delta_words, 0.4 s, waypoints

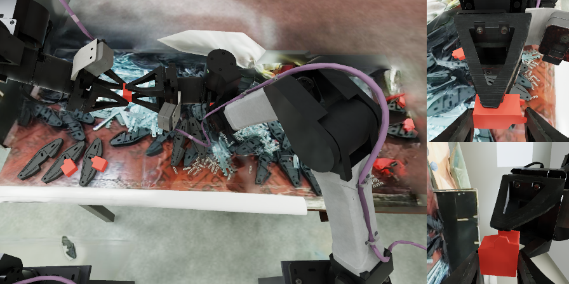R -154 399 343, -98 -10 -16, 9 -99 4, 30. L -176 391 334, 79 59 15, 18 1 -98, 40. Camera 607, 2 87 50, 100 -3 0

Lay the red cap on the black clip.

R right 8 up 2 away 2 tipaway 0 open 21 L left 8 near 2 ccw 1 close 40
